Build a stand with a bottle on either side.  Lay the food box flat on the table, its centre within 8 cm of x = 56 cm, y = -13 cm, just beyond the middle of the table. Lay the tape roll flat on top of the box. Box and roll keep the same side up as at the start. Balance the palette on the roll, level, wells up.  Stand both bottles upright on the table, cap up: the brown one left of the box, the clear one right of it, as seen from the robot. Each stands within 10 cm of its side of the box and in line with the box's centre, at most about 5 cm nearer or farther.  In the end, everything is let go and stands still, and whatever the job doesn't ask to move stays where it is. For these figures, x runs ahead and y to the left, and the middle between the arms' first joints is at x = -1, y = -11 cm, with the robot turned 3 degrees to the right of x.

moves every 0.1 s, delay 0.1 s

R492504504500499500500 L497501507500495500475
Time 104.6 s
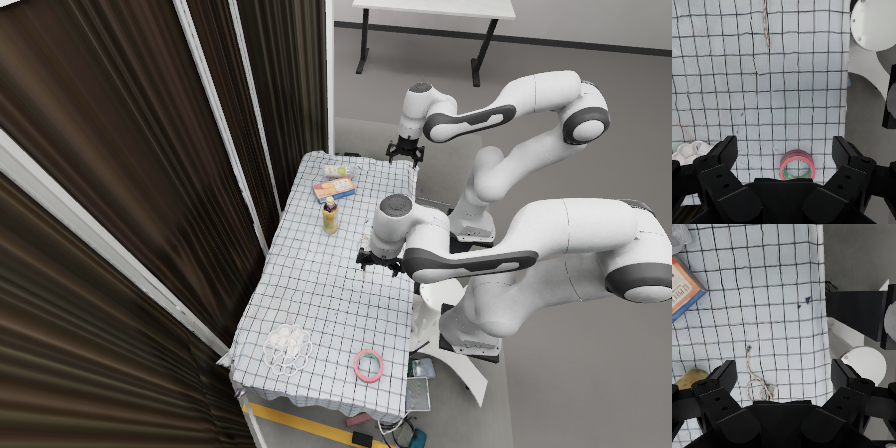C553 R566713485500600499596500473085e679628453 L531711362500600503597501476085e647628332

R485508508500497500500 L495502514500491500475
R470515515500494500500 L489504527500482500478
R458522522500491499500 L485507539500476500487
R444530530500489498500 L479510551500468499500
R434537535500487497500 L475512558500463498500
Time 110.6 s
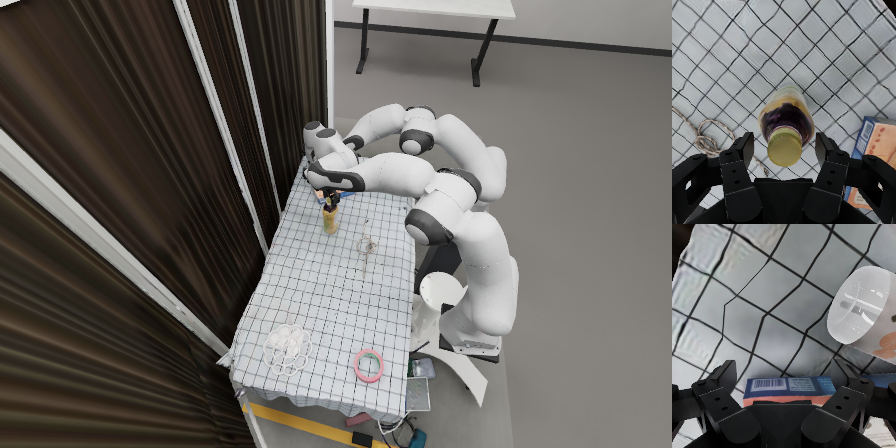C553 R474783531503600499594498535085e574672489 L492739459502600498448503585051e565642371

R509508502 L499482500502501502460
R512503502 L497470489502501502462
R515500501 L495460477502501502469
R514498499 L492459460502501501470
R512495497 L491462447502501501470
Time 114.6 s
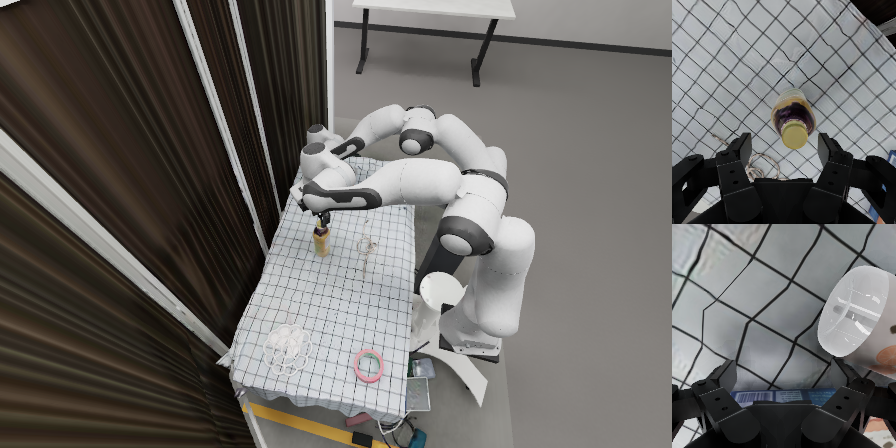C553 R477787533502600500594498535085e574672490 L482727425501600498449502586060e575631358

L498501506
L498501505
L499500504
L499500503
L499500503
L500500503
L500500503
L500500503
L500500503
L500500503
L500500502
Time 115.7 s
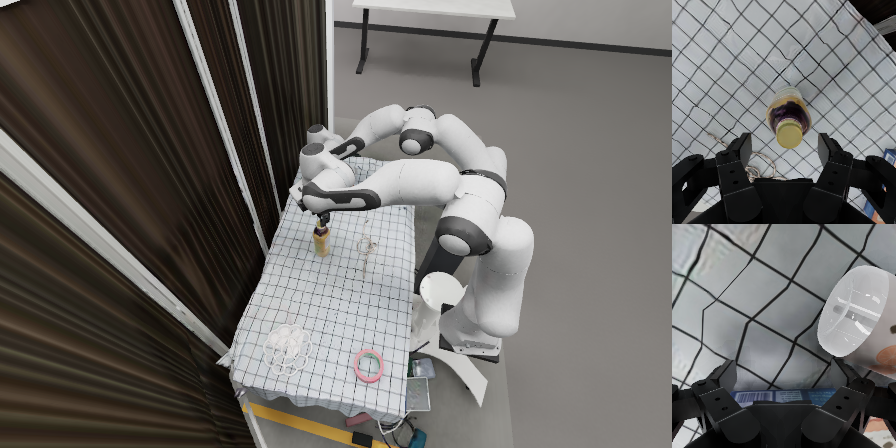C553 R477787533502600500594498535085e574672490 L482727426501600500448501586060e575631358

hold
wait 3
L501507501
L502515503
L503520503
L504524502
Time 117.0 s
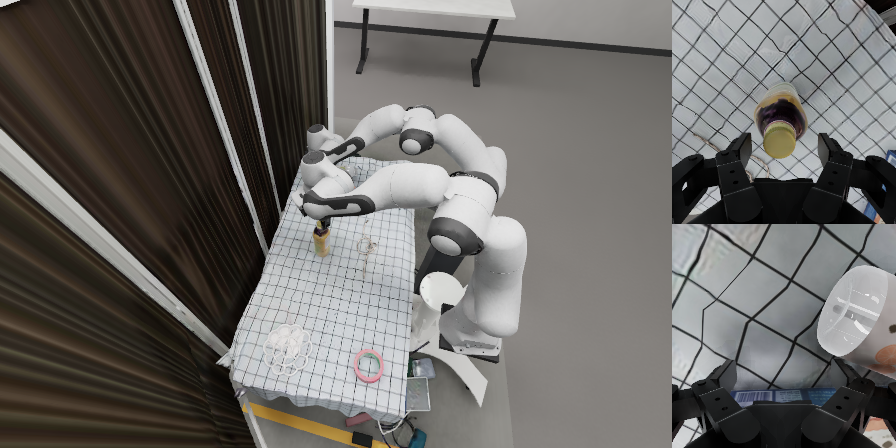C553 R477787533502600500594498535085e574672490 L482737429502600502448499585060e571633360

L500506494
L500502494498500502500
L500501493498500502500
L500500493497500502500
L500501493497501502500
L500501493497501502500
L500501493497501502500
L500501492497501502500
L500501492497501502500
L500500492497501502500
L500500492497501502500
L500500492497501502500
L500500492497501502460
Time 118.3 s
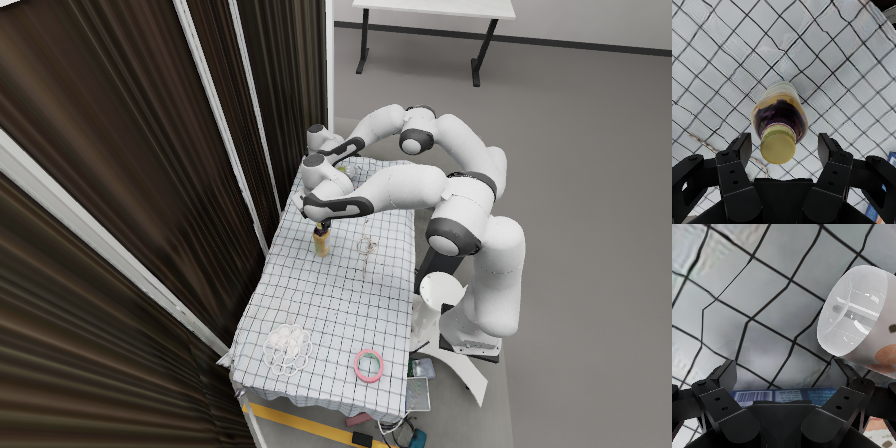C553 R477787533502600500594498535085e574672490 L483739430502600502448499585060e570634360

L500500492497501502460
L500500493498501502460
L501500494498500501460
L501499496499500501461
L501498497499500501469
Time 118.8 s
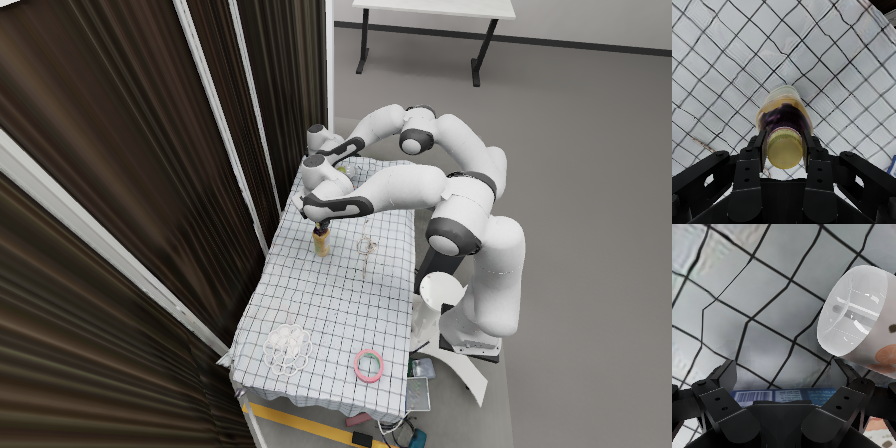C553 R477787533502600500594498535085e574672490 L482740429501600501448500586030e571634360

L501498497499500501470
L501498497499500501470
L501498497
L501498497
L501498497
L501498497
L501498497
L500498497
L500490497
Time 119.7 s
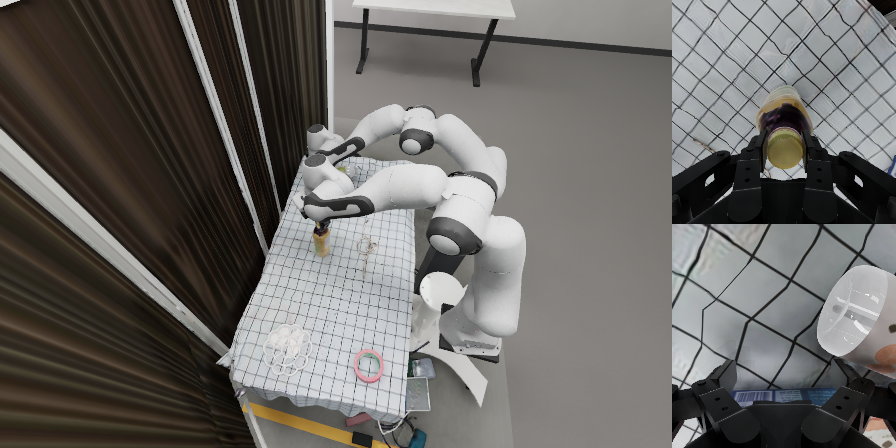C553 R477787533502600500594498535085e574672490 L482740428500600500448500586030e571634360

L500482498
L499476493
L499470488
L498472478
L498477470
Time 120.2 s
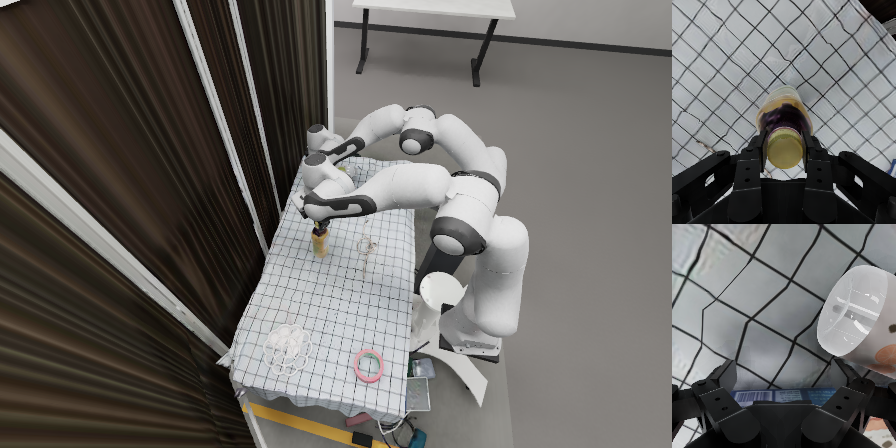C553 R477787533502600500594498535085e574672490 L481736425498600499447500585030e573632359

L499484464
L499489462502502497490
L501493466502502497490
L501496471503502497490
L502500484504502498490
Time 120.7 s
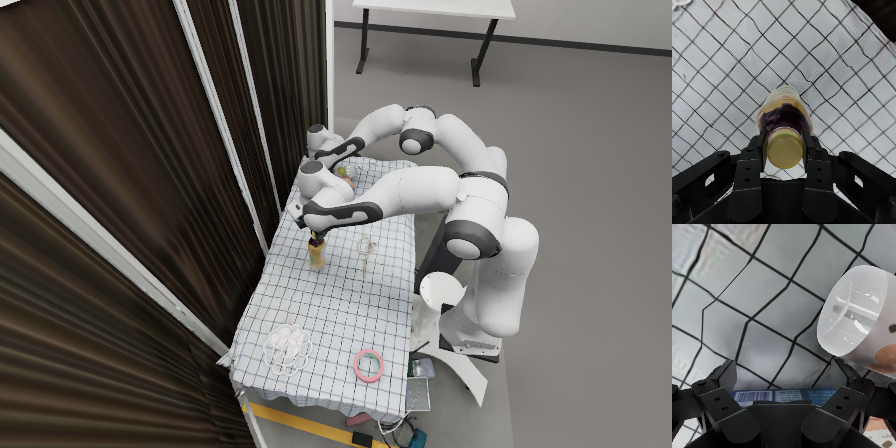C553 R477787533502600500594498535085e574672490 L479734411499600496447502585030e576630356

L502504494505502498490
L501502503505502499490
L501498508505502499490
L499494509505502499490
L498491510505502500490
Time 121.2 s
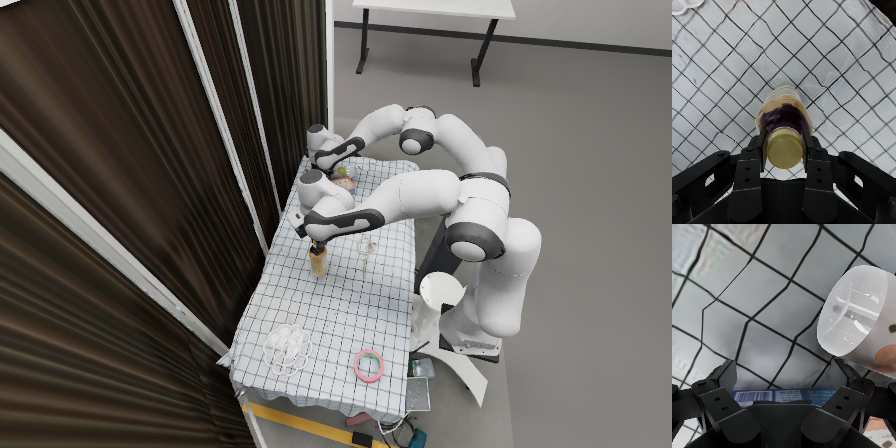C553 R477787533502600500594498535085e574672490 L480738405500600496447504585030e577629354

L497491510505502500490
L498491510505502500490
L498491509505502499490
L499491509505502499490
L499491509505502499490
L499491509505502499490
L498491509504502499490
L498491509504502499490
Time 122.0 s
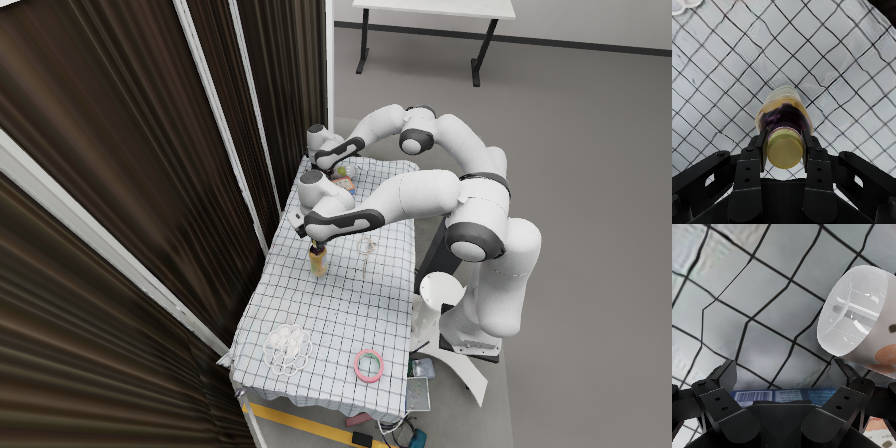C553 R477787533502600500594498535085e574672490 L480738406500600496447503585030e577629354

L498492508504501500490
L498492507504501500490
L498492507503501500490
L498493506503501499490
L498493506503501499490
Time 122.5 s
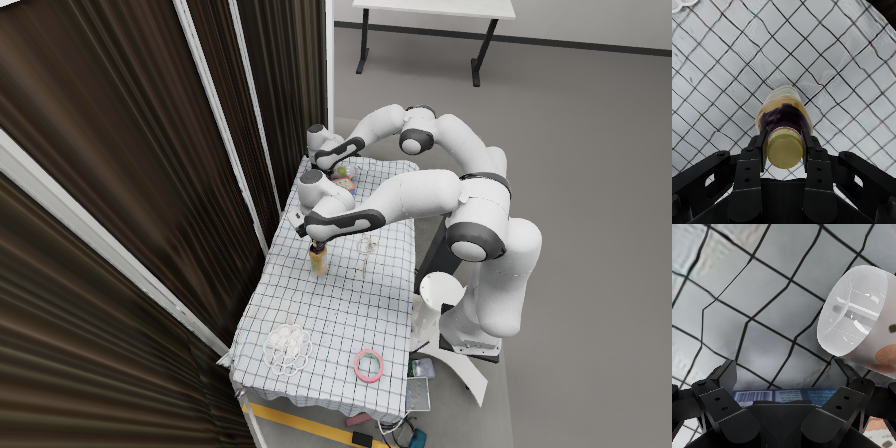C553 R477787533502600500594498535085e574672490 L480737406500600497447502585030e577629354

L498493506503501499490
L498493506503501499490
L498493506503501499490
L498494505
L497495504
L498497502
L499498502
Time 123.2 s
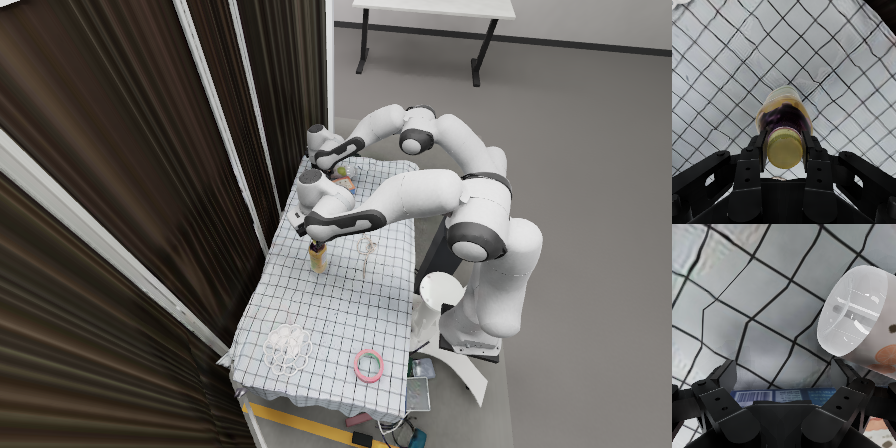C553 R477787533502600500594498535085e574672490 L480736407500600500448500585030e577629354

L499499502
L500499502
L500499502
L500499502
L499499502
L499499502
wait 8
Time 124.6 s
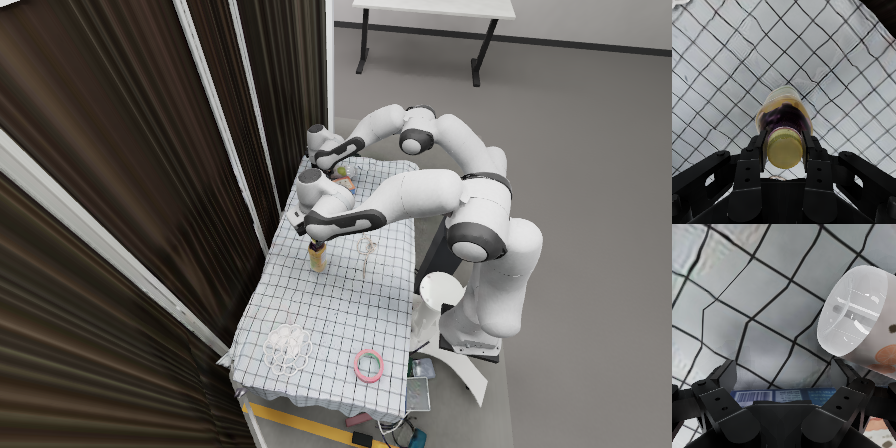C553 R477787533502600500594498535085e574672490 L479735408500600500448500585030e577629354

hold
hold
hold
hold
hold
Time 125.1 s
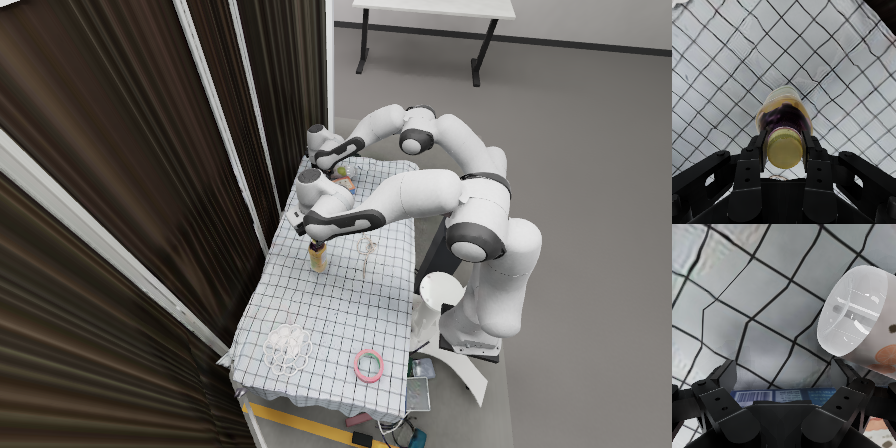C553 R477787533502600500594498535085e574672490 L479736408501600500448500585030e577629354

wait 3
R503500494 L501503499
R506499488 L501506499
R510498482 L501509499
R513497477 L500511499
R515495476500501501500 L500511499
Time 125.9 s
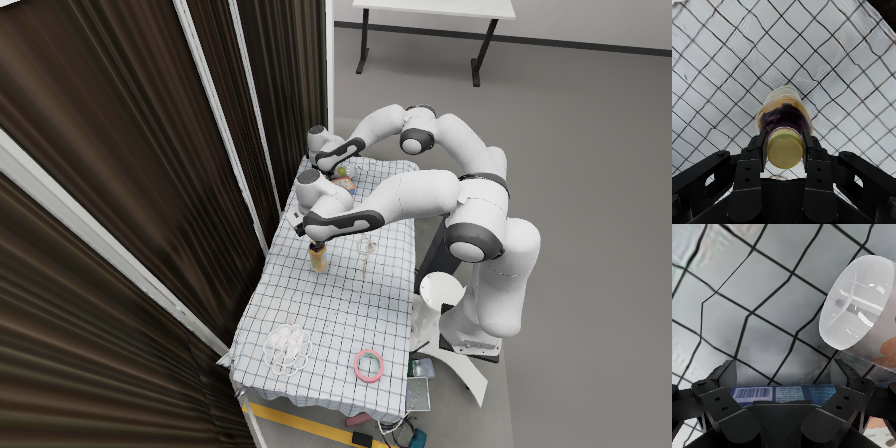C553 R478788530501600500593499536085e574670489 L480737408502600500448501585030e576630354

R517493476 L499510499
R524493484 L499507499
R531494492 L498505499
R536495499 L497503499500500503490
R539496504 L497502499500500503490
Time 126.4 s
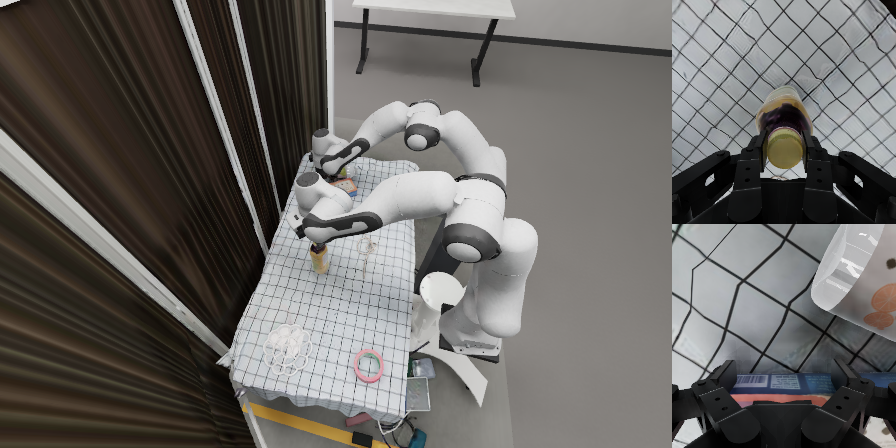C553 R483787526500600500593500537085e577664487 L480739408503600500448502585030e575630354

R540496508 L497502499500500503530
R541496509 L497502499500500503530
R539495497499506499500 L497502499500500503530
R536495485499511500500 L498503499500500503523
R532495470499518500500 L500505498500501502514
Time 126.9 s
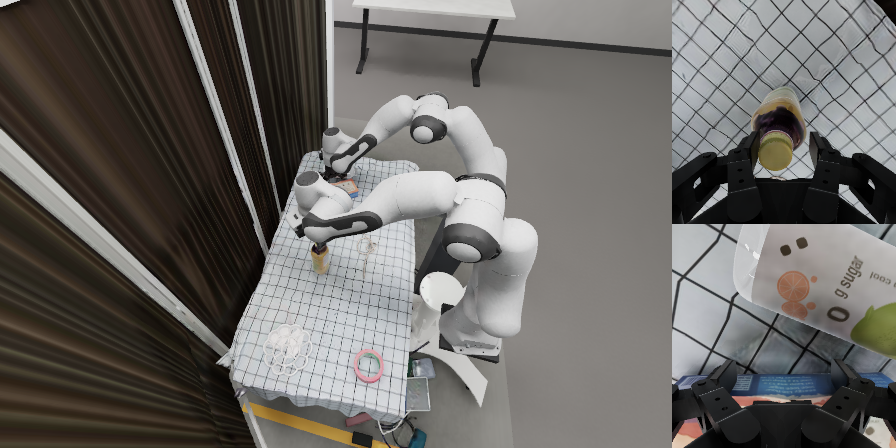C553 R495787529501600500594499533085e581657487 L479738408502600500448501585050e575630354

R530495459500523500500 L502506497499501502506
R528495452500525499500 L503506497
R525495450500526499500 L503506497
R522494450500527500500 L503497496
R519494452501527500500 L503487496
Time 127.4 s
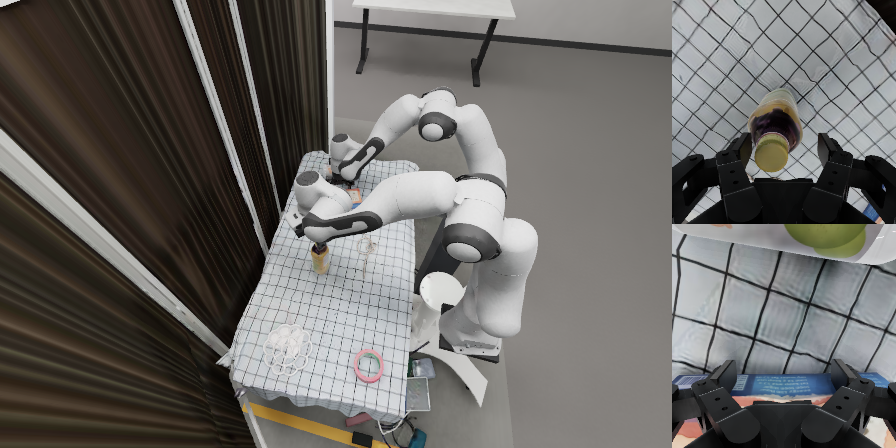C553 R503787515501600499600499509085e585649481 L478738409501600501448500585060e575630354

R516494452501527500500 L503474496
R513495452500527500500 L504463496
R509495452500527500500 L512460482499498499500
R506495453500528500500 L519461469499495498500
R500496453501524500500 L528485447499491497500
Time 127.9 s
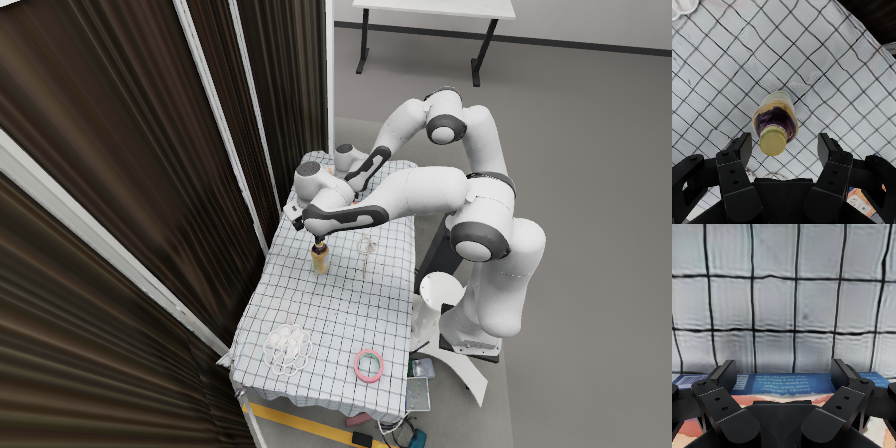C553 R507787498501600499598499478085e587645471 L478727407498600501447498585060e580628353

R495496452501521500500 L535509430499488497500
R487497451500511500500 L542532421499487497486
R480497451500502500500 L546545419500486498486
R475497451500496500500 L545549422501486500489
R471498450500493500500 L545548424501486501500
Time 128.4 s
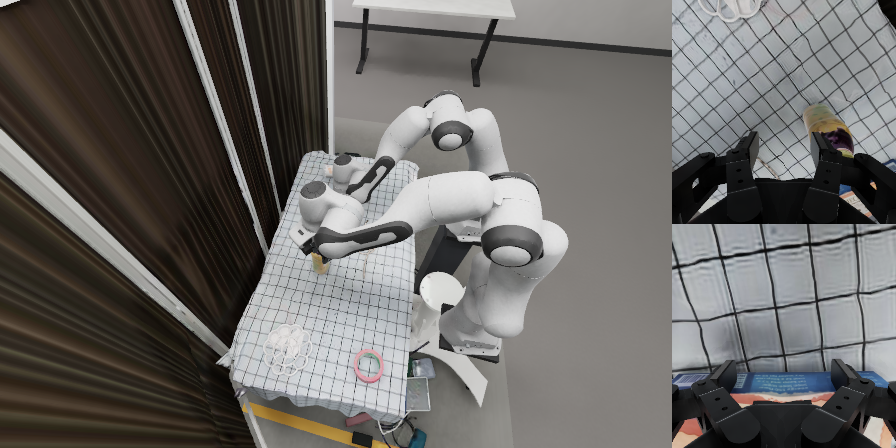C553 R504786478500600500594500466085e587644463 L487731380502600499434501575046e591623348

R473500453500492499500 L545546425501486501500
R475503457501492499500 L544544426500486502500
R479505466501494498500 L543543427500487502500
R482506473501495498500 L543542428501487502500
R486506481501497498500 L542542429501487501500
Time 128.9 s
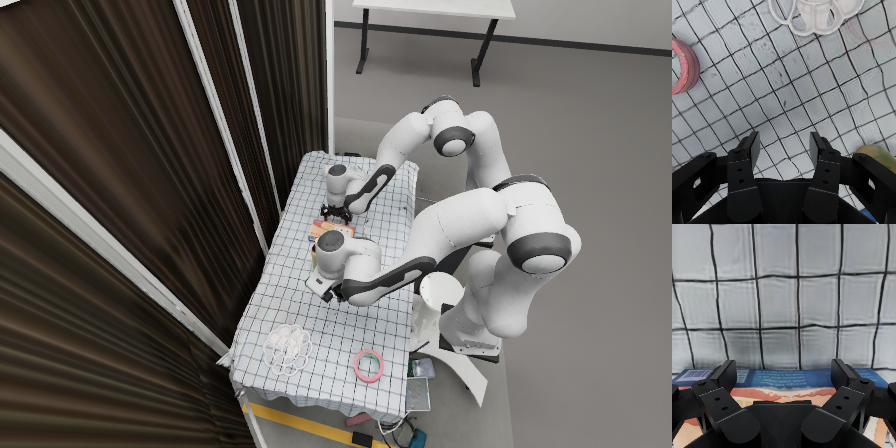C553 R497784462499600499597501478085e586645458 L499747352501600499422501562046e597621343

R488505486 L541542429500487501500
R491505492 L540542431500487501500
R493504495501501497500 L538542432500487501500
R495497504501501497500 L534539440500489501500
R497489512501502498500 L529537448499491501500
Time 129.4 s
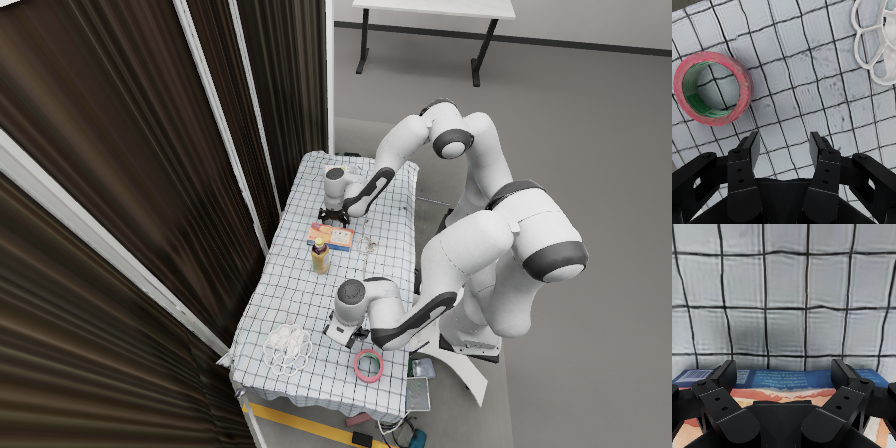C553 R495785460499600499598501480085e585646457 L511761324501600501412500547046e597621339

R498469517 L522530463499494500500
R500450520 L517525475499496500500
R501437516 L512517487
R503431512 L509512494
R505443507 L507509498
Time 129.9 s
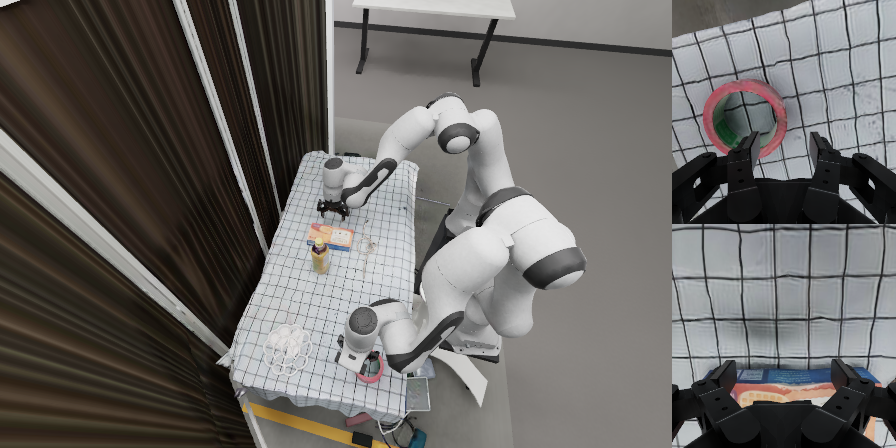C553 R494770465499600499598501478085e590641459 L515767314500600500409500541046e593622336

R506457505 L507508499
R507477504501500497500 L507508499
R507491503502500497500 L507508499
R506499503502500497500 L507508499
R506501503502501497500 L507507499
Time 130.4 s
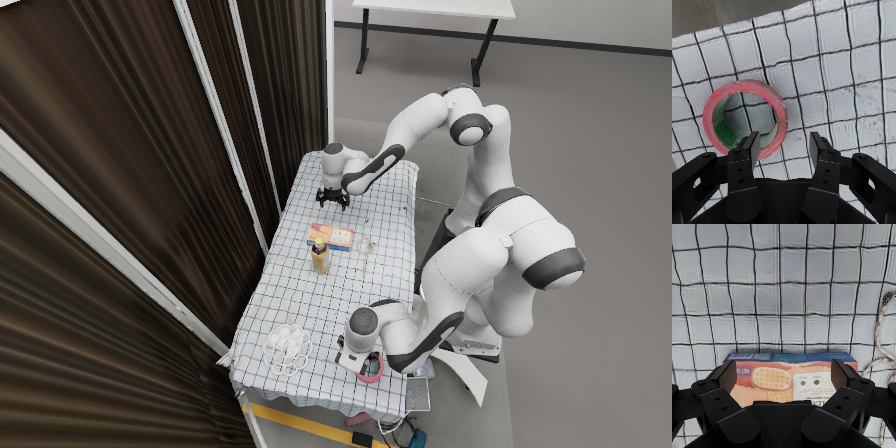C553 R494759466499600499598501479085e596636460 L515768314500600500409500541046e593622336

R505500503 L505505499
R504499503 L503503499
R503499503
R503499503
R503499503
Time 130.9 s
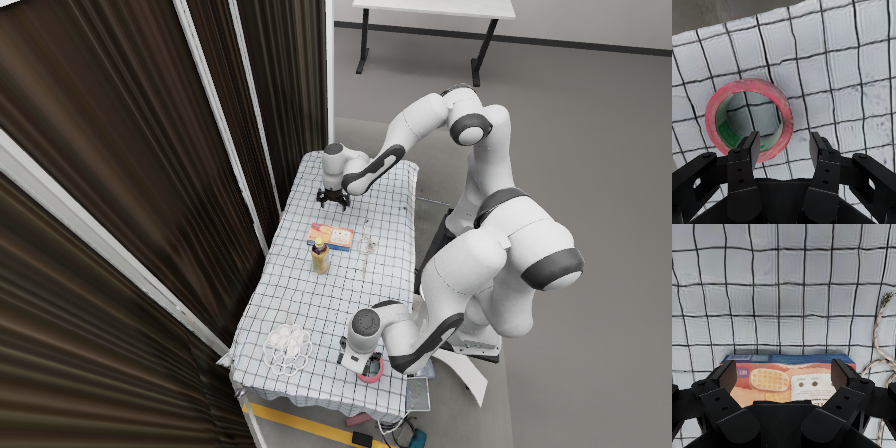C553 R495760466499600499598501479085e596636460 L517769314500600500409500541046e592622336

R503499503
R503499503
R502499502
R500498501
R499498500
R498497500
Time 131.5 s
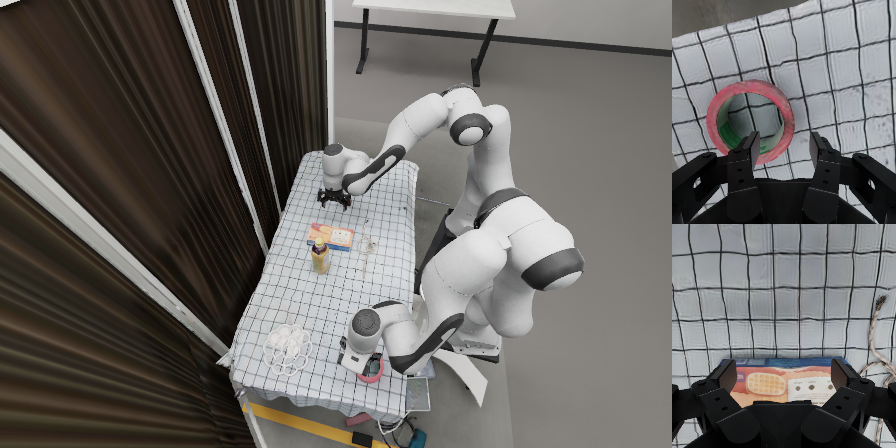C553 R496760466501600500598499479085e596636460 L517769313500600500409500542046e592623335

R498497500
R498497500
R498498500
R498498500
R500498507501496500500 L499507499
R502499514502491500500 L498515498
R506499527504483500500 L498523498
R509500538505476500500 L498528498
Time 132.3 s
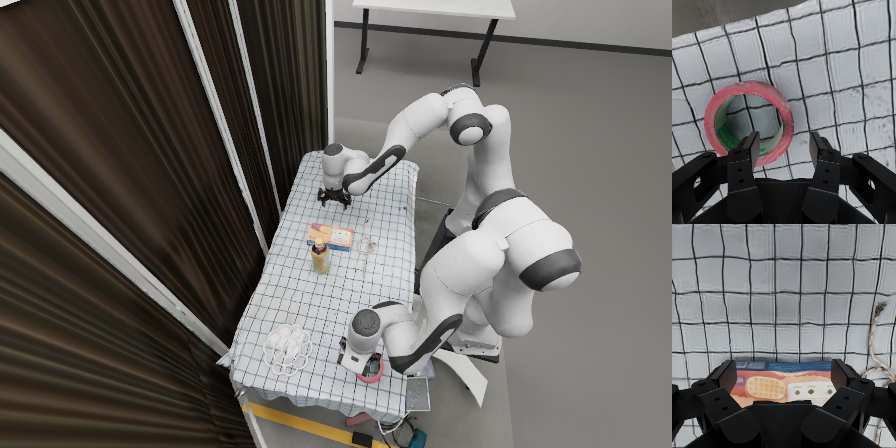C553 R496760468501600502598499482085e597636460 L517771313500600499409500542046e591623335

R514501549507469500500 L498531499
R518502556508464501500 L498531500
R519503560508461503500 L496527500
R520503560508459504500 L495523501
R521502559508459505500 L493515501
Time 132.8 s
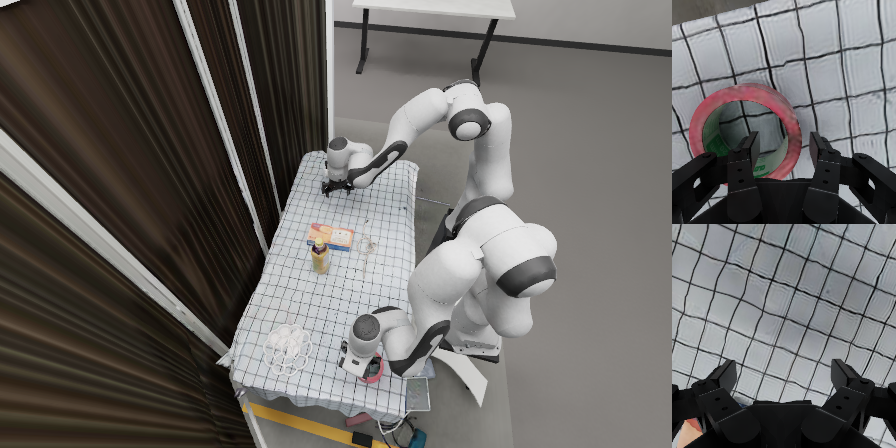C553 R500761489499599513598498520085e598634465 L518781313500600498409501542046e581626333

R521502558508458506500 L492508501
R521501557508458507500 L492503501502500500460
R521501557507458507500 L492501502502500500460
R520500553506460508500 L493500502502500500460
R518500549506463508500 L493500502502500500467
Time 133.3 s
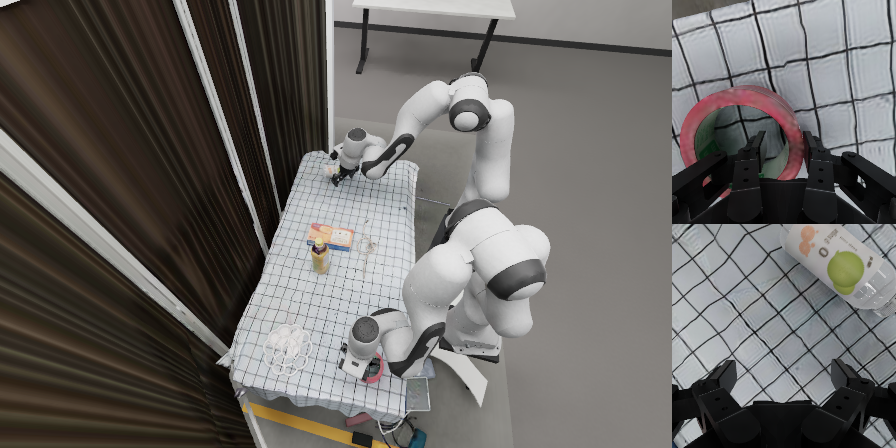C553 R507763513484597520576499565085e603632473 L518784312500600498409501542029e578628333

R515499541505467508500 L495501502502500500476
R512499535504470508500 L495501502502500500484
R509499529503474507500 L496501502502500500486
R508499527502476507500 L496501502502500500486
R506500526502479507500 L496501502502500500486
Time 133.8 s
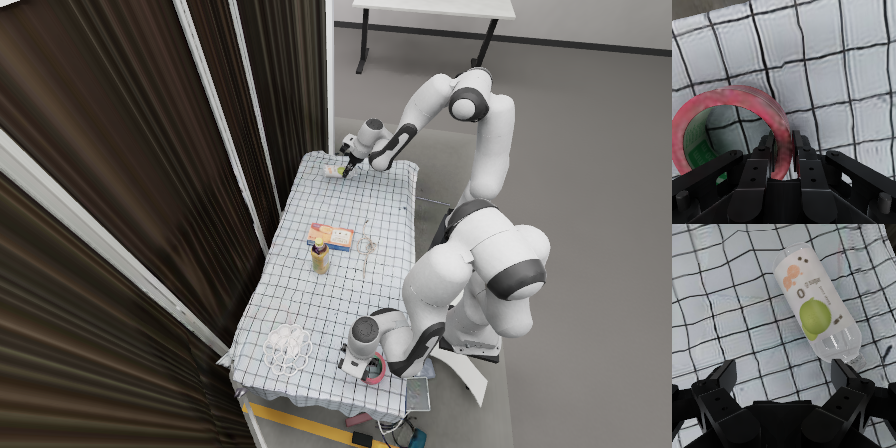C553 R513763531469594516543499590085e609632485 L517783312500600499409501542014e578628333

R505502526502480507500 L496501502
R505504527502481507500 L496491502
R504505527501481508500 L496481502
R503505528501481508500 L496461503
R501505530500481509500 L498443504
